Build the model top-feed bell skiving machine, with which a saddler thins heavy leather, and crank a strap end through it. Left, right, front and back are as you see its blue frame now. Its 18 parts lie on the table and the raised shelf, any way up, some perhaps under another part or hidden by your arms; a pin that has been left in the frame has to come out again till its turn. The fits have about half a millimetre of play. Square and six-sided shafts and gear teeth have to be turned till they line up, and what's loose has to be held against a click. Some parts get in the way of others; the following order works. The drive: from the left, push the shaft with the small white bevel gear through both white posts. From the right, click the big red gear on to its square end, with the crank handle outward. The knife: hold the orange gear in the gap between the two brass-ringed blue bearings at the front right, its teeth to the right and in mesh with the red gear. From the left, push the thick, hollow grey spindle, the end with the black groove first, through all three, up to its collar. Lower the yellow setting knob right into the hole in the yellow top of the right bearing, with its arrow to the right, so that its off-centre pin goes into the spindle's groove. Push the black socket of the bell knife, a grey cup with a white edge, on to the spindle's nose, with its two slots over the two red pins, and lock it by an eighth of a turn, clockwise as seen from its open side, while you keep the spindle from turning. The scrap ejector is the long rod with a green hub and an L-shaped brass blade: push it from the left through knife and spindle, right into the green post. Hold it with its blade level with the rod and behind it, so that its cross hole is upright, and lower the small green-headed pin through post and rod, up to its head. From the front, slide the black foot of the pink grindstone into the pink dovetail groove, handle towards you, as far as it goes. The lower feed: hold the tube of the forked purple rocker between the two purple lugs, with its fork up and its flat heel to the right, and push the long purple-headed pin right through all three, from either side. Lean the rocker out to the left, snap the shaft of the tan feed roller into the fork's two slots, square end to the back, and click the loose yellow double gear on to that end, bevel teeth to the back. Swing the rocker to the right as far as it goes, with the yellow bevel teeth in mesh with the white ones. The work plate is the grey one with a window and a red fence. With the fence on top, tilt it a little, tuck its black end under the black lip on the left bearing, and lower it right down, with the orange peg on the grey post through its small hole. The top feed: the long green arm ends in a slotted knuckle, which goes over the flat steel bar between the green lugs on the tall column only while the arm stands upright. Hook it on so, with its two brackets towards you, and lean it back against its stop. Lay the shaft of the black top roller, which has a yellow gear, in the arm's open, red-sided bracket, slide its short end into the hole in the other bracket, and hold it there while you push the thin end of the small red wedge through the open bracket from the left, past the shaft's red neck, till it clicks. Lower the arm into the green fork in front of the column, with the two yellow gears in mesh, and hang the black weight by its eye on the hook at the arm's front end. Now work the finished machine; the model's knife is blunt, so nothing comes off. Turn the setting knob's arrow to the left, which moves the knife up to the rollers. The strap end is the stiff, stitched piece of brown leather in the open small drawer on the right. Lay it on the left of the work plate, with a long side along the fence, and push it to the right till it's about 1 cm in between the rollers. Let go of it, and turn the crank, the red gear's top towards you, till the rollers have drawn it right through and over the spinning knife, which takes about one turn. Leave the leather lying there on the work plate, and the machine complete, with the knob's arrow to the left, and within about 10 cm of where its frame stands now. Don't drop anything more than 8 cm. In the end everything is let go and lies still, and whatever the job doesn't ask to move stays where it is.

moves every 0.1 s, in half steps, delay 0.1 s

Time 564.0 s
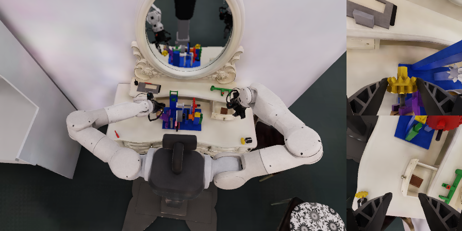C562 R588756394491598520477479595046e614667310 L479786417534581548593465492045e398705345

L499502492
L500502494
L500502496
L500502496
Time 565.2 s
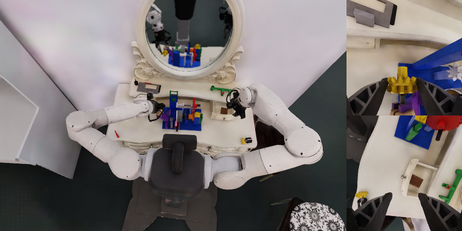C562 R588756394491598520477479595046e614667310 L479786417534581549593465492045e398705345

L500502496
L500502496
L502502496
L502502496
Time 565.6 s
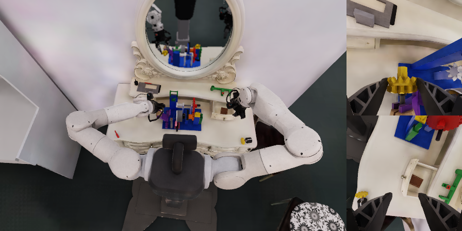C562 R588756394491598520477479595046e614667310 L479786417534581549593465492045e398705345

L500502496
L500502496
L502502496
L501502494
L499502492
L501504492
L501504492
L501504494
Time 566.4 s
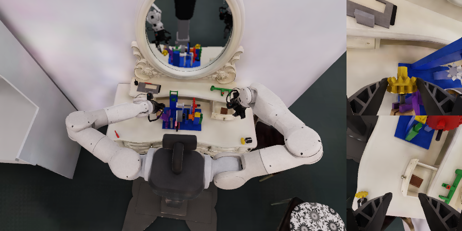C562 R588756394491598520477479595046e614667310 L479786417534580549593465493045e398705344

L501504494
L501504494
L501504494
L501504494
L501504494
L501504494
L501504492
L501504492
L501504490
L501504490
L501504490
L500500500500500500490
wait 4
L500500502
hold
L500500504
L500500506
L500500506
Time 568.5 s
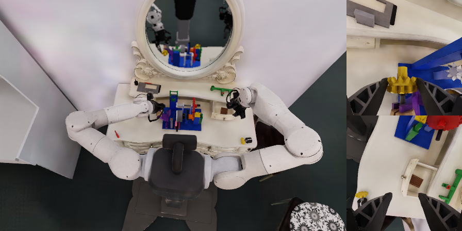C562 R588756394491598520477479595046e614667310 L479786417534580549593465492045e398705344

L498498504
L498498504
L498498504
L498498504
L498498504
L498498504
L498498504
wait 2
L502496502502500496490
L506494501501500492490
L510492499503500490490
